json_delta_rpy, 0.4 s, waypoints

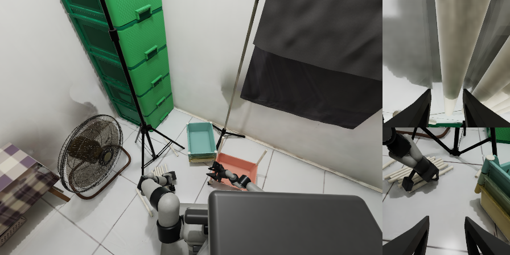R 379 -37 244, 30 83 -46, 94 -34 0, 39. L 431 266 17, 46 18 -87, -35 94 0, 35. Camera -116 65 1346, 62 2 -78, 4 -100 0

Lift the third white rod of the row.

{"right": {"position": {"x": -0.1, "y": -0.1, "z": -0.4}, "rotation": {"roll": -0.1, "pitch": 0.0, "yaw": -0.2}}, "left": {"position": {"x": -0.6, "y": -0.1, "z": -0.6}, "rotation": {"roll": 0.1, "pitch": 0.3, "yaw": 0.0}, "grip": 0.00}}
